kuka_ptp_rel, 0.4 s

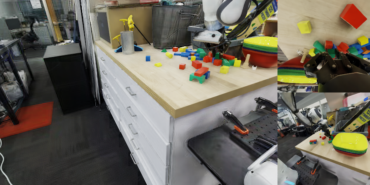R joints -15 8 2 -140 -47 149 105, 491 -158 52, 8 -40 -91, 98 19 0, 34. Camera -94 569 306, 81 -34 -48, -42 -90 -6

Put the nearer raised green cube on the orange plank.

PTP_REL {A1 0.35, A2 0.01, A3 -0.34, A4 -0.04, A5 -0.01, A6 0.03, A7 0.05}
GRIP(35.1)
